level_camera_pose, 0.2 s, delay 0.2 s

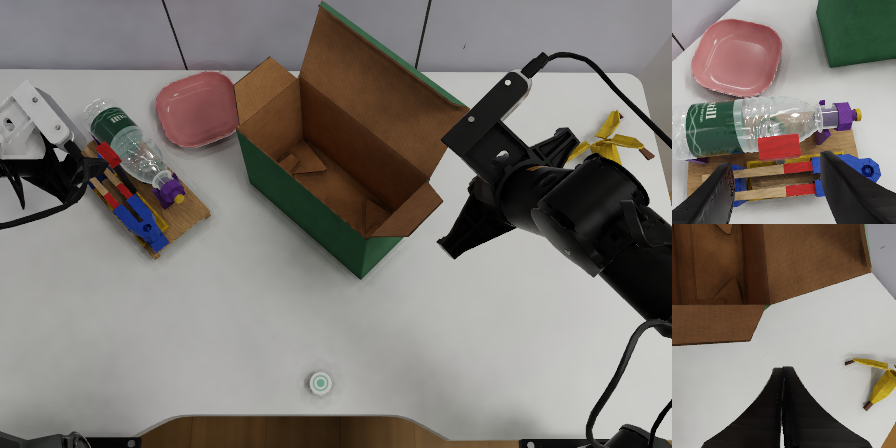R 162 581 292, -10 85 51, 73 -29 62, 0. L -318 685 391, 46 77 44, 69 0 -72, 55. Camera 856, 1 92 39, 100 -1 0
R541645323490585551573471562000 L421671348546577544569500428055

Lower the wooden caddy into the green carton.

R541645323490586551573471562000 L423676350546577544569501428056
